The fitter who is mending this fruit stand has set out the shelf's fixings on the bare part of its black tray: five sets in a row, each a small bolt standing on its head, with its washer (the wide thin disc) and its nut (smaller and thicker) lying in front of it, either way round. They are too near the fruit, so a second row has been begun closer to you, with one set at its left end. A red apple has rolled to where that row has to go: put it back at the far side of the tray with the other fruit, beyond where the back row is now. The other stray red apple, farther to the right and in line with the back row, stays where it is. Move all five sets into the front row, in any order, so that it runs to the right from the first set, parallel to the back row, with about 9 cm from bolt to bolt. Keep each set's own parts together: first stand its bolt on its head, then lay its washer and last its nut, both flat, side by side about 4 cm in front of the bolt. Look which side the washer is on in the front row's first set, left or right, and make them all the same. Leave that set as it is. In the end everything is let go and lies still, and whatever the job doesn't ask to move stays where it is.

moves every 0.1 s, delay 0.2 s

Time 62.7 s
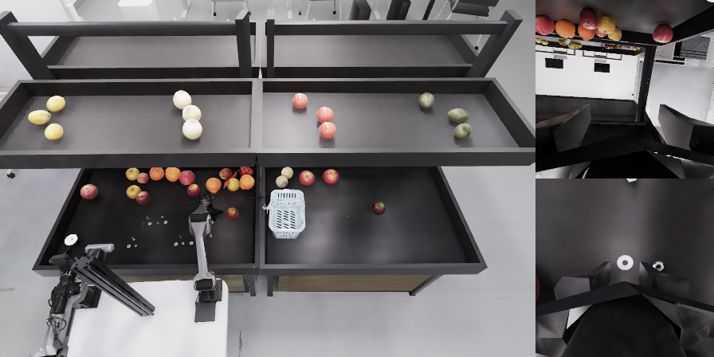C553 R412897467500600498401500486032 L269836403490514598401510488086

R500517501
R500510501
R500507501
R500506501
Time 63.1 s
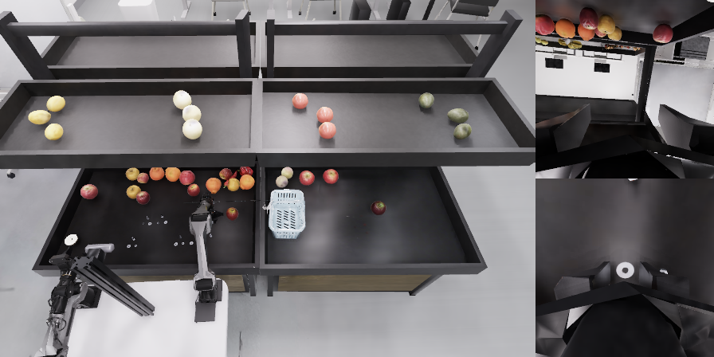C553 R412902467500600497401500486032 L269836403490514598401510488086

R500506501
R500506501
R500505501
R500503500
R500503500
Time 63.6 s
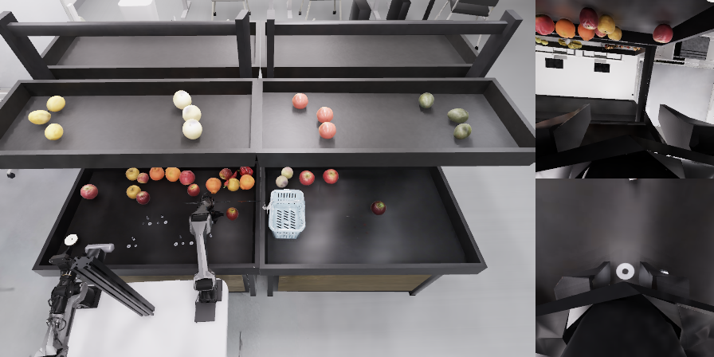C553 R412902467500600497401500486032 L269836403490514598401510488086

R500503500
R500503500501500500481
R500503500501500499481
R499503499500500499490
R498503497499500500495
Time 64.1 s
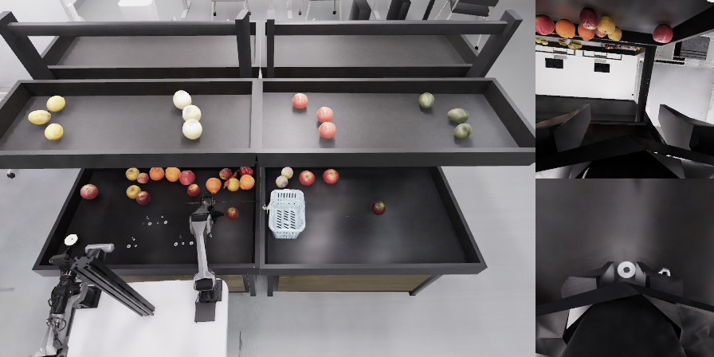C553 R412902468500600499401500487022 L269836403490514598401510488086

R499502497499499500495
R499502497499499499495
R498489489499499500505
R497475481
R494470457498497500500
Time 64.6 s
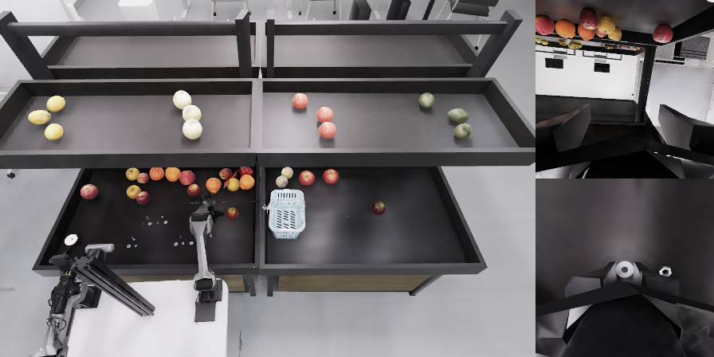C553 R412902468500600499401500487019 L269836403490514598401510488086

R491467440500495500500
R489474431501494501500
R488483431502493501500
R490503448501494501500
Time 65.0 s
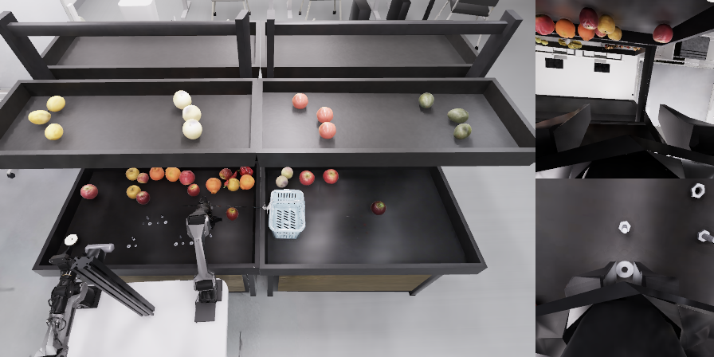C553 R411895452501600496401500485019 L269836403490514598401510488086

R493521464501495500500
R496527483
R498526493
R499518497
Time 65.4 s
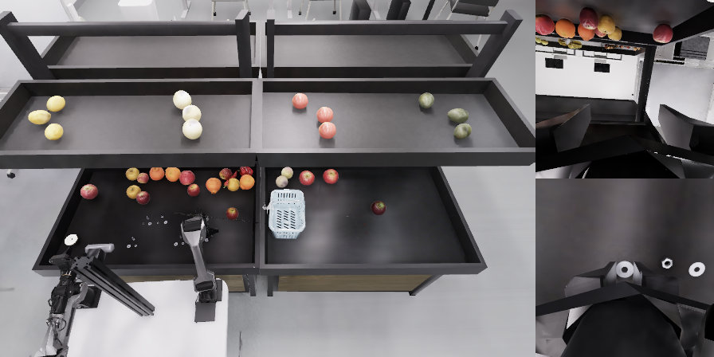C553 R409896435501600498402500478019 L269836403490514598401510488086

R500510497
R500505496
R500503496
R500503495
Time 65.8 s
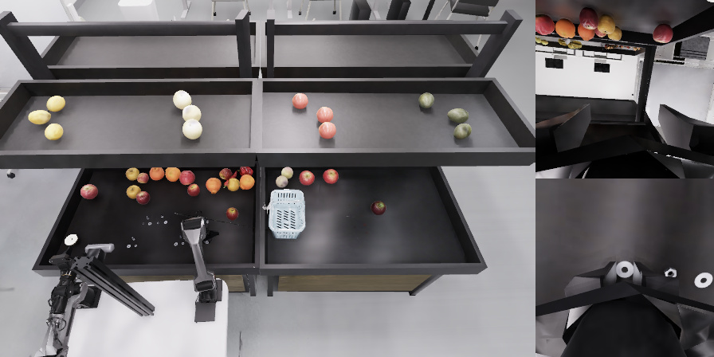C553 R408901435500600500403501478019 L269836403490514598401510488086

R500503495
R500502496
R500502497
R500501498
hold
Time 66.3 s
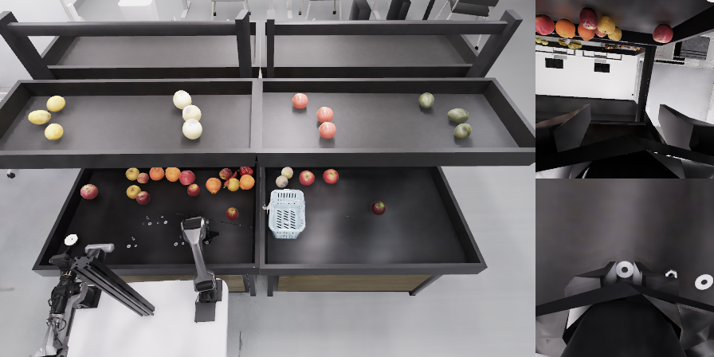C553 R408902435501600500403500477019 L269836403490514598401510488086

hold
R500500499499500500514
R500500499499500500510
R501485500499500500505
